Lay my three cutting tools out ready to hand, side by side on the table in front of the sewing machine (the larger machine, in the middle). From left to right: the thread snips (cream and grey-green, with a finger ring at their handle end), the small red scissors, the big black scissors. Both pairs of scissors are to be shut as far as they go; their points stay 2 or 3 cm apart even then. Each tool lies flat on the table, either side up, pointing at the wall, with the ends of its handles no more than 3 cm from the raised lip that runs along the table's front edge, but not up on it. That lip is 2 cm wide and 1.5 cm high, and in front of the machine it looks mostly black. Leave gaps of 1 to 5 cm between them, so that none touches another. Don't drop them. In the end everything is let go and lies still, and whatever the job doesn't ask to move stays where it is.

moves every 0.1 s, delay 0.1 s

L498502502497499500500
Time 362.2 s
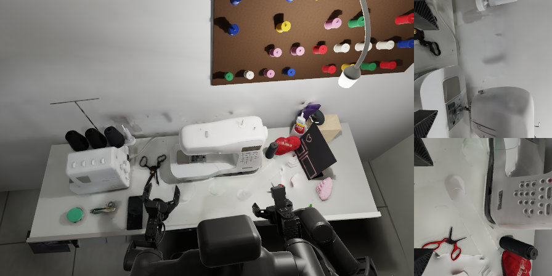C564 R566786315490583555598499519108e625752230 L454783337510526596599500490108e442760192

L496504504495499501500
L491504509491497502500e481512522
L487509513485496502500e479521537
L487505516485497503500
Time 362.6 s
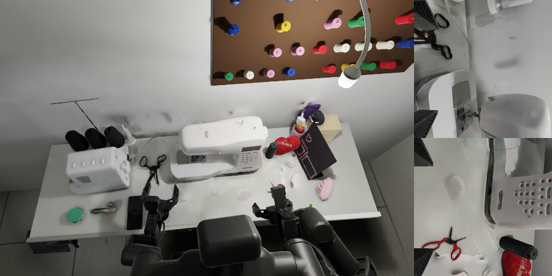C564 R566786315490583555598499519108e625752230 L451789339506543590600499493108e439765201

L484503519485495502500
L484504520484495501495
L484501521485495501495e508525585
L484503522485494500495e473504579
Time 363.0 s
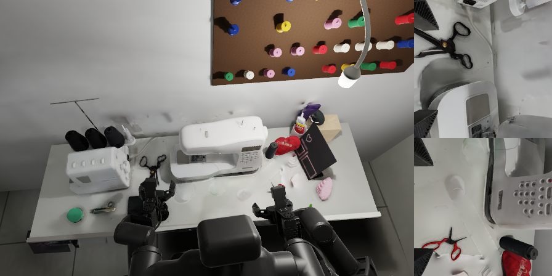C564 R566786315490583555598499519108e625752230 L446794344501565576600499499106e438776225

L480508522483494501500e458491573
L478513521478493500500e455483575
L475514523475492500500e445471575
L473515525472491499500e436457573
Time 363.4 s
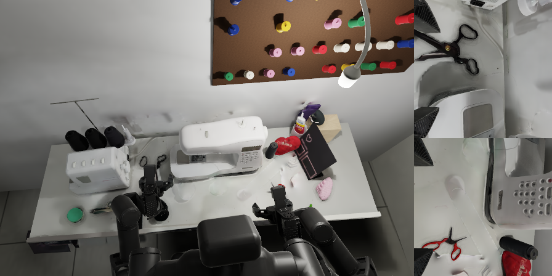C564 R566786315490583555598499519108e625752230 L444797350498576565600498504103e426772247

L470518523470490500500e433445569
L469519521472491501500e447442561
L475516520479493501500
L489519518482495498500
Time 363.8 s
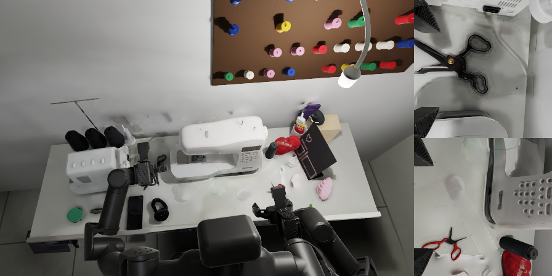C564 R566786315490583555598499519108e625752230 L435804357496595532599498516103e409756269

L490522518482495499500e506471546
L494512512490497500500e502478529
L497511509494498500500
L497517507493498499500
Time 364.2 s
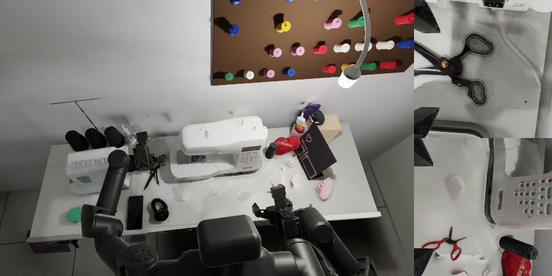C564 R566786315490583555598499519108e625752230 L432811362497599515598499522103e410747284

L499517506492498499500
L499512506494498499500e506483519
L500510505496498499500e502482516
L494506503497499501500
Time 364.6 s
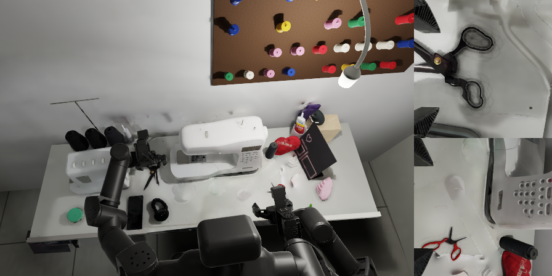C564 R566786315490583555598499519108e625752230 L433817365500600507597498524103e414743291

L495506503497499501500
L495506503497499500500
L495506502497499500500e504489510
L492506502497498501500e503488510
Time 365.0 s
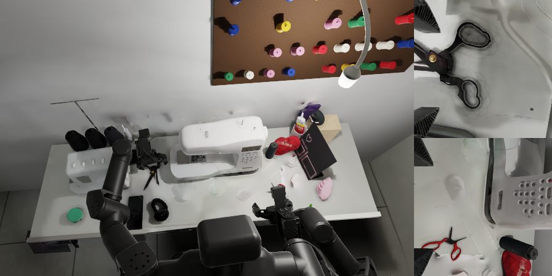C564 R566786315490583555598499519108e625752230 L435820366502600502597497524103e417740295

L489505502498498502500
L489503502
L489501500
L489500499
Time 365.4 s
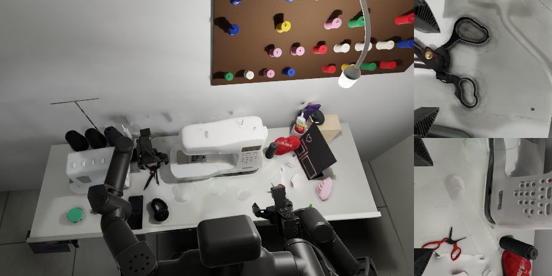C564 R566786315490583555598499519108e625752230 L435821366502600501597498524103e417736298

L489500499
L489500499
L489500499
L490500499
L490500499
L490500499e491485501
L491500499e485472504
L485499500500499503500e487465507
L492500499e495465509
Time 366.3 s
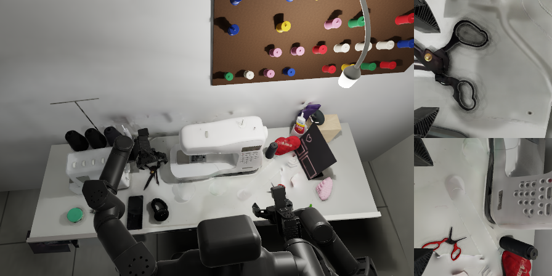C564 R566786315490583555598499519108e625752230 L430823365500600499596500526103e415730299

L504494505e500462512
L503488513504497498500e501457512
L505484517505495496500e505452514
L506484517505496495500e507455514
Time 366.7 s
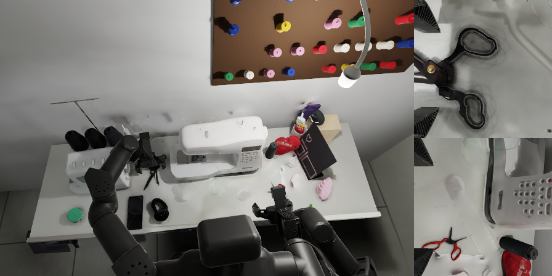C564 R566786315490583555598499519108e625752230 L430825362496600496597505522103e415722302

L503484517505495495500
L498484517505494496500
L502485517505494494500e502472505
L505485517505494494500e502473506
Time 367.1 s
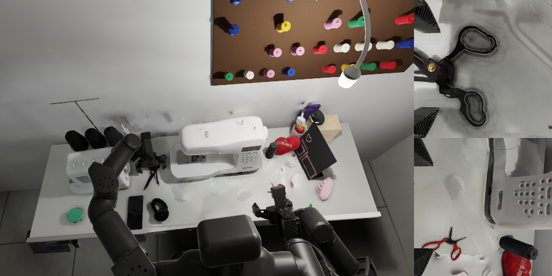C564 R566786315490583555598499519108e625752230 L431825362496600496598505521103e416718303

L501483518505494495500
L500484517505494494500
L501485517506494494500
L500490512504496497500
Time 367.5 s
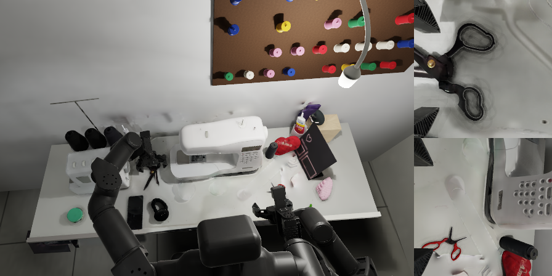C564 R566786315490583555598499519108e625752230 L432822365499600499597501524103e417714305

L500495504
L500497503
L500498503
hold
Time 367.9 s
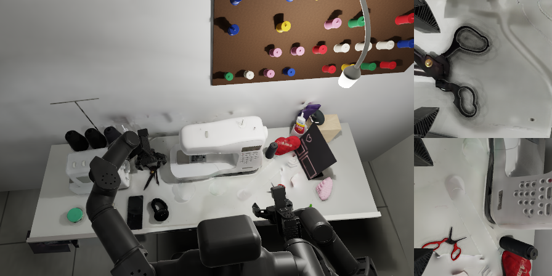C564 R566786315490583555598499519108e625752230 L431821366500600500597500526103e416712305

hold
hold
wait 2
L500503500500500500494
L500506501500501500494
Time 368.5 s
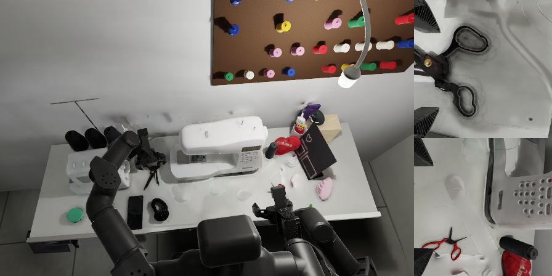C564 R566786315490583555598499519108e625752230 L432821366501600500597499526102e417712305

L499507500500501500495
L499507499499501500495
L498508499
L499507499
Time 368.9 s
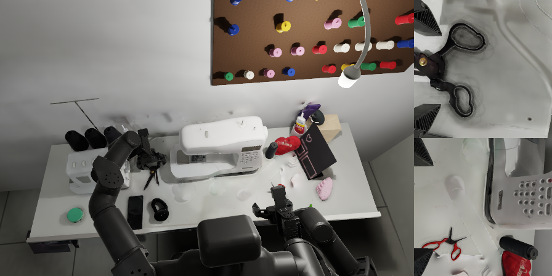C564 R566786315490583555598499519108e625752230 L431824367501600501597499525096e418714306

L499507498
L499508498
L499508498
L499507497
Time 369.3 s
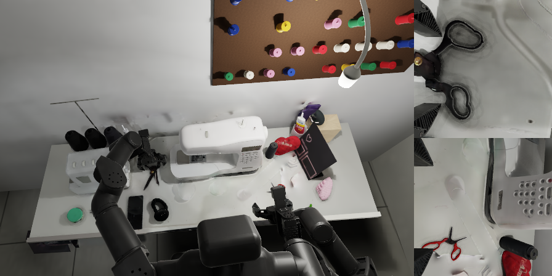C564 R566786315490583555598499519108e625752230 L431826367501600501597499525095e420715306

L500507498
L499507498
L499507498
L499507498
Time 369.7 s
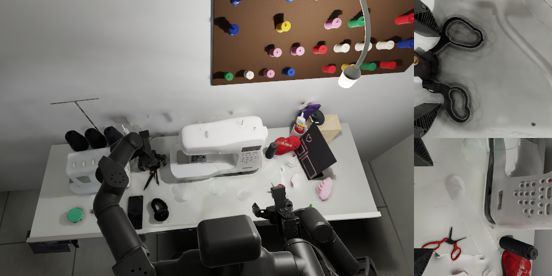C564 R566786315490583555598499519108e625752230 L431828367501600500597499525095e421717307

L500507499
L499507499
L499508498
L500500500
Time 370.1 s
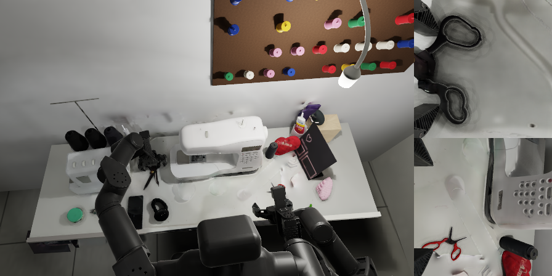C564 R566786315490583555598499519108e625752230 L432830368501600501597499525097e422718307

L500500500
hold
L500501499
L500498498500500500488
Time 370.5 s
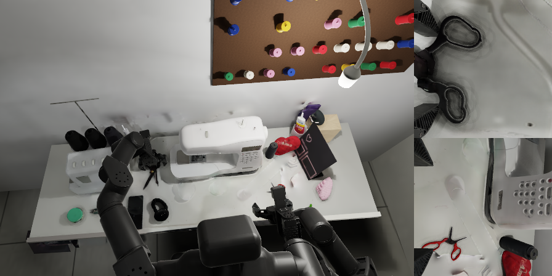C564 R566786315490583555598499519108e625752230 L432829369501600501597499525095e423718308

L500495498500500500488e492494497
L500494498500500499476
L501494499500500499482
L502495499500500500472
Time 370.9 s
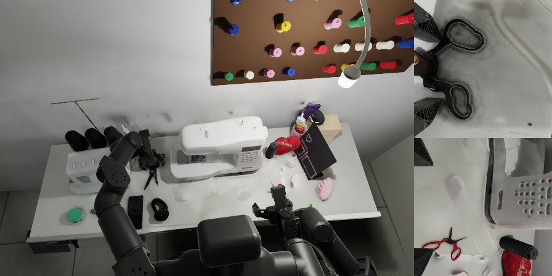C564 R566786315490583555598499519108e625752230 L431827368501600501597499525075e421716307

L503496499500500500479
L503496499500500499468
L501498498500500499476
L501499499500500499460
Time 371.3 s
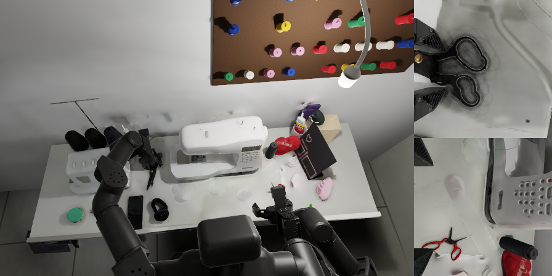C564 R566786315490583555598499519108e625752230 L431825368501600501597499525054e420715307

L501500499500500500460
L501500499500500500460
hold
hold
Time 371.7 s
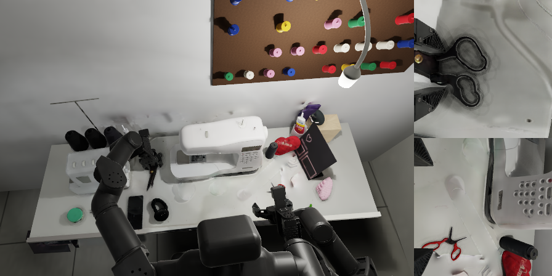C564 R566786315490583555598499519108e625752230 L431825368501600501597499525054e419715306

L501495500
L500490500
L500476497
L500464493
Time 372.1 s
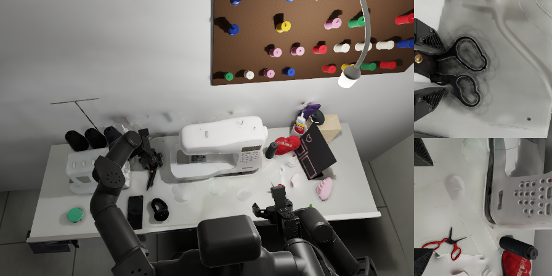C564 R566786315490583555598499519108e625752230 L432821366501600500597499525054e417713305

L501475498
L501491502
hold
hold
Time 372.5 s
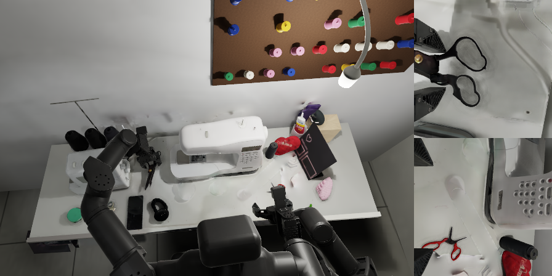C564 R566786315490583555598499519108e625752230 L432815366501600501597499525054e413708303

hold
L500498497500503500490
L500495495500506500490
L501489490500511500490
L502485486500516500490
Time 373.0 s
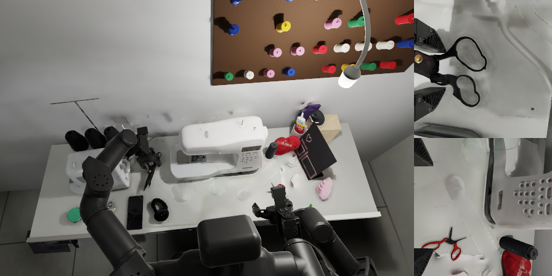C564 R566786315490583555598499519108e625752230 L432813363501600501599499516054e412706302

L503482484500518500490
L503482484500518499490
L503482484500519499490
L503481484500519500490
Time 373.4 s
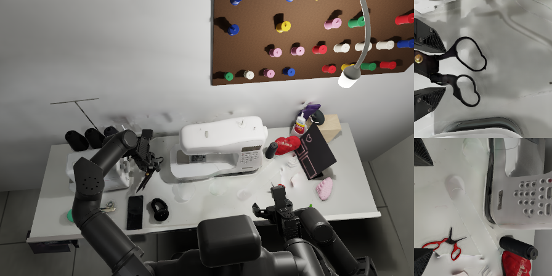C564 R566786315490583555598499519108e625752230 L432807356501600500599499488054e408701299

L506482483500519500490
L506483483500519499490
L509486481500519499490
L512488481501519500490
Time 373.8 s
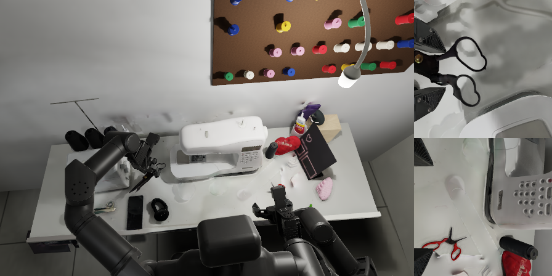C564 R566786315490583555598499519108e625752230 L434801349501600499592499461054e404698295

L515491480500519499490
L516491480500519499490
L519494481500519500490
L523497481500519500490e503489501
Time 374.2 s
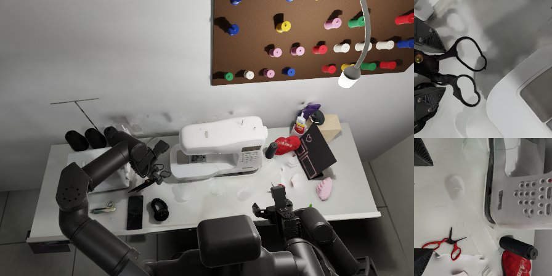C564 R566786315490583555598499519108e625752230 L440798341501600499578499437054e403695293

L527500481500519500490e507488505
L528502482500520500490
L529503482500520500490
L530503482500519500490
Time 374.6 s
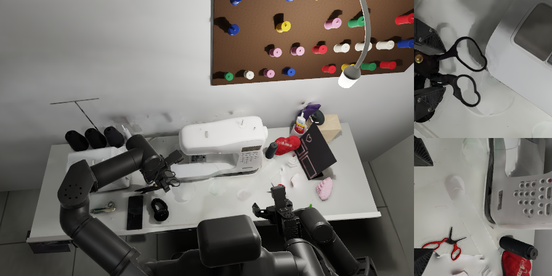C564 R566786315490583555598499519108e625752230 L452798334501600499557499418054e405693295

L531504481500519500490
L531504481500519500490
L531504481499520500490e518492512
L530504482499520499490e520491512
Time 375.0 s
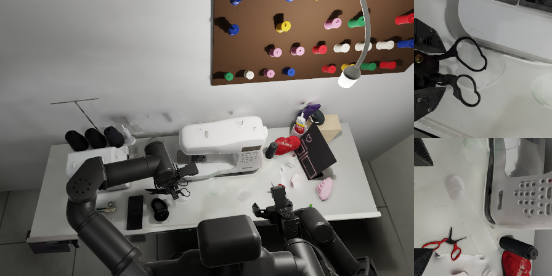C564 R566786315490583555598499519108e625752230 L465800327501600498532498405054e411692300

L527504483500519500490
L527505483500519500490
L529507486500520500490
L530509488500519500490
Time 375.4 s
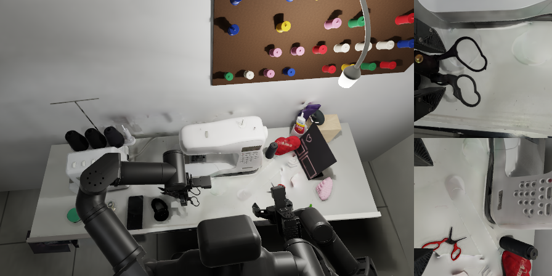C564 R566786315490583555598499519108e625752230 L476802322500600499504499400053e420690305

L530510490500519500490
L529511490499519500490
L528512490499519500490
L527513490500519500490
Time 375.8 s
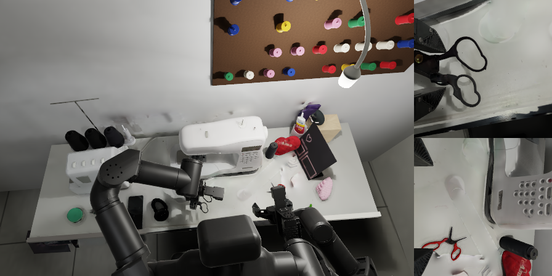C564 R566786315490583555598499519108e625752230 L489806319500600499476499403053e431690311

L527512491500519500490
L527512490499519501490
L527512492499519501490
L527512492500519500490
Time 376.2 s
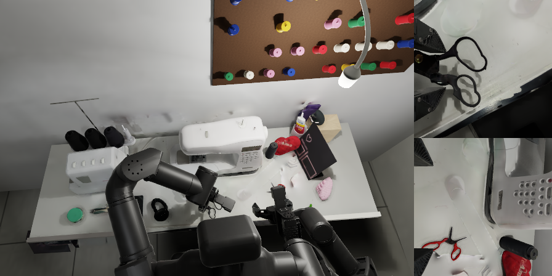C564 R566786315490583555598499519108e625752230 L502811316500600498450498414053e443692315

L526512493500518500490e523511505
L526512492500518501490e521515504
L526511494499518500490
L524509497499519499490
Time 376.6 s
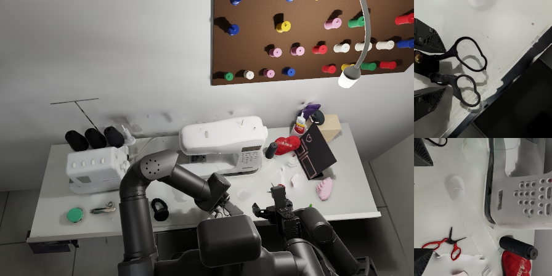C564 R566786315490583555598499519108e625752230 L513815313500600498428498431053e453694316

L510506503501510500490
L508504506501509501490e500511501
L511504507500513500490e498514502
L511504503499511499490
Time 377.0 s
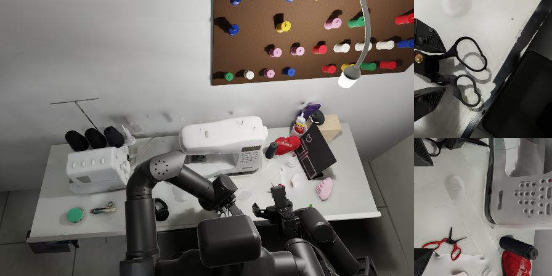C564 R566786315490583555598499519108e625752230 L519817316499600499416499446053e457696317

L507503504500509500490
L507503504501508500490e498511501
L506502505501507500490e493516501
L507503501499506500490
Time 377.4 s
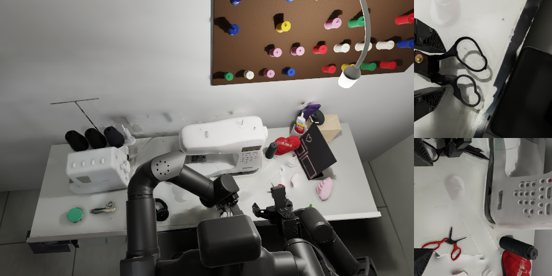C564 R566786315490583555598499519108e625752230 L521818317499600500410499457053e457700317

L506502502499505499490
L505502503500505499490e494512500
L504502503500506500490e493516500
L505502500
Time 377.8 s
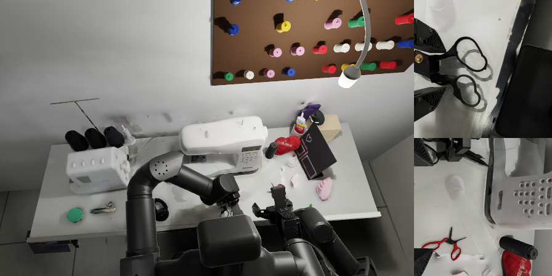C564 R566786315490583555598499519108e625752230 L523819319499600500407499464053e455703317

L503500500
hold
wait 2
L501505500
L501510501
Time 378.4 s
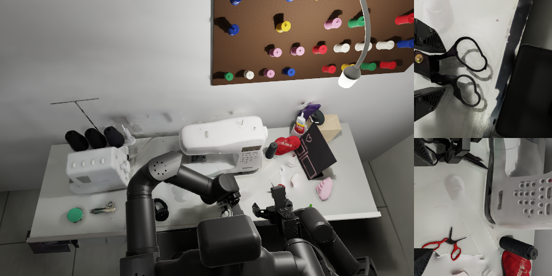C564 R566786315490583555598499519108e625752230 L524819319500600499406499466053e454706317

L500511500e495519499
L499509500e491522499
L500509498
L501508499
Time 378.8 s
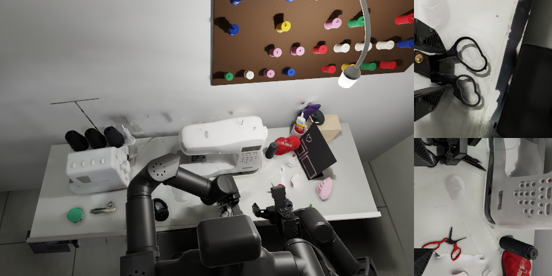C564 R566786315490583555598499519108e625752230 L524823319499600499406499466053e453712317

L500505501
L499504501e492517498
L500505500e491520497
L501504497499498500516
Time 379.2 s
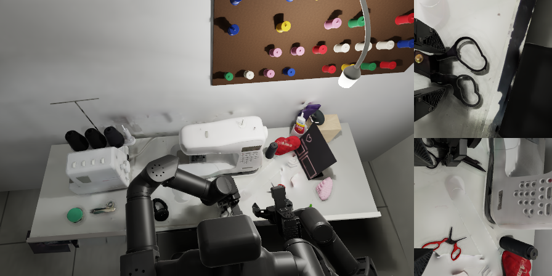C564 R566786315490583555598499519108e625752230 L524825319499600499406499466053e452715316

L501499499500499500516
L500499500500500500514
L500500500500500500506e495507499
Le496507499
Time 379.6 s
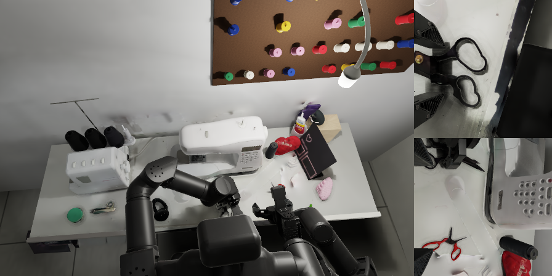C564 R566786315490583555598499519108e625752230 L524825319499600500406499466068e451718316

L500501498
hold
hold
hold
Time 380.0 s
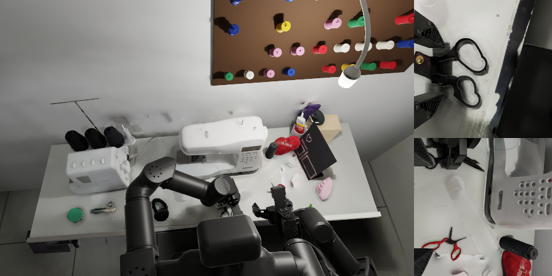C564 R566786315490583555598499519108e625752230 L524825319499600499406499465068e450719316

hold
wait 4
L499493500
L498486500
L488478501500496500500
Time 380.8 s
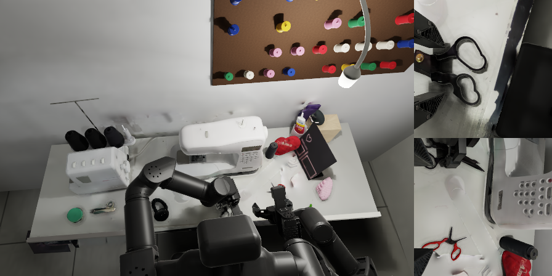C564 R566786315490583555598499519108e625752230 L523823318499600499406499466068e447718315

L476475502500493500500e469490497
L469482502501492499500e464492495
L467490500501492499500
L465493499500492500500
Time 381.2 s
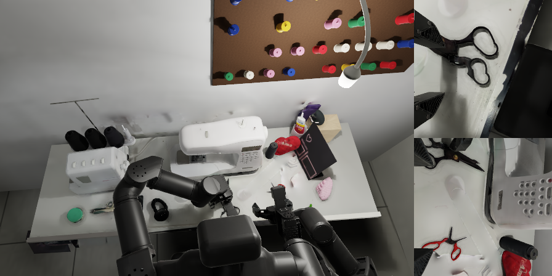C564 R566786315490583555598499519108e625752230 L512815318500600500411499455068e437714314

L479496499500495500500
L479496500500495500500
L471495499500493500500
L463495501500491500500
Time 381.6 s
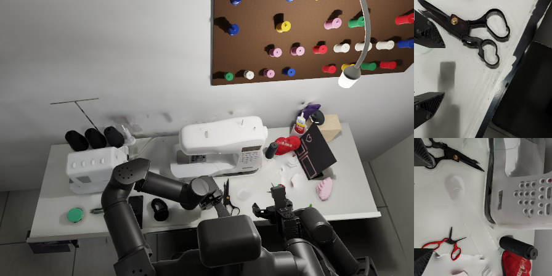C564 R566786315490583555598499519108e625752230 L500813318499600499416499446068e427712310

L478496499500495500500
L478496500500495500500e484489492
L471495500500493500500e477486488
L462494502500491501500
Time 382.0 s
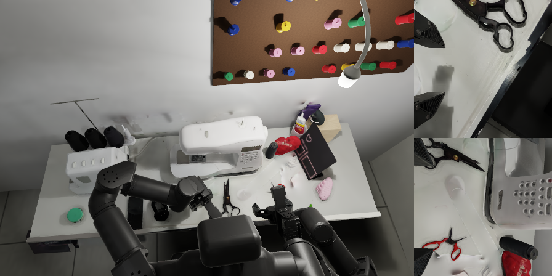C564 R566786315490583555598499519108e625752230 L489812317500600499421499439068e417709305

L477496500500495500500
L478496500500494500496
L471495500500493500500
L464495501500491500500
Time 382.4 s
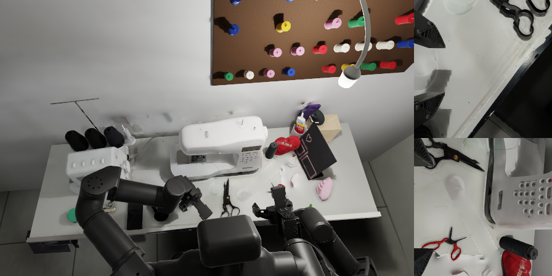C564 R566786315490583555598499519108e625752230 L478810317500600499428499431066e408706298

L478497500500495500500
L478497499500495500500e486490485
L470496499500493500500e481489478
L463495501501491501500
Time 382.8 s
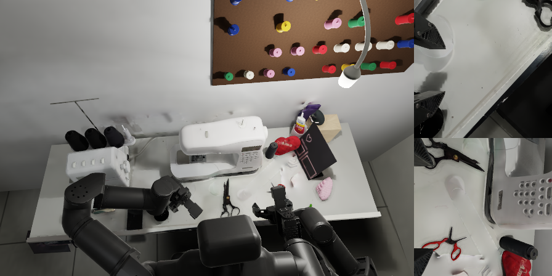C564 R566786315490583555598499519108e625752230 L466809316500600499435499424065e399703290

L478497500501495500500
L479498499500495500500
L470498499500493500500
L464499500500491500500
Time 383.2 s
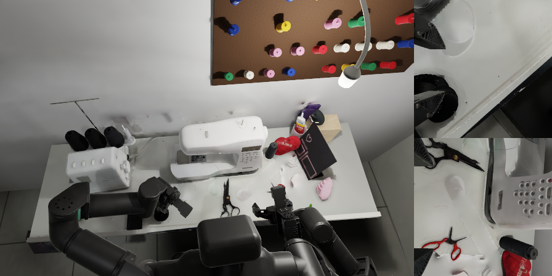C564 R566786315490583555598499519108e625752230 L455808316499600500442499418065e392702280

L478499500500494500500
L478499501500494500500
L469500500500493500500
L463501500500491500500
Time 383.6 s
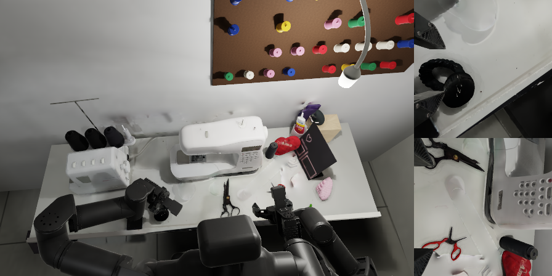C564 R566786315490583555598499519108e625752230 L443807315499600499451499413065e387703268

L478500500500494500500
L478501501500494500495
L470501501500493500495
L463503501500490500500
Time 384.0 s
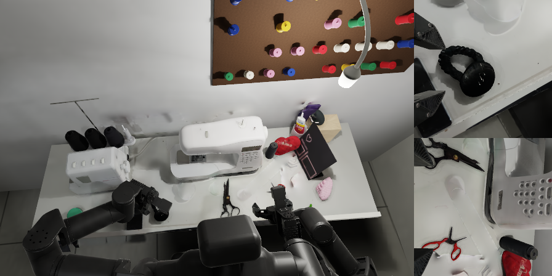C564 R566786315490583555598499519108e625752230 L434808315499600499458499409063e384706258

L478502501500494500500
L478503500500494500500
L470505500501493500500
L463507500500491500500
